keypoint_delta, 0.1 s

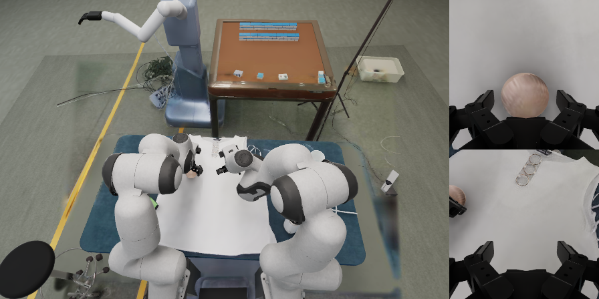R -5 1079 599, -18 91 38, 90 0 43, 85. L -217 1175 627, 0 100 0, 94 0 -34, 85. Camera 1212, -2 83 55, 100 2 0

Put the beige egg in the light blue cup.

R500500500504500502496500498 L498459497504501498496501501
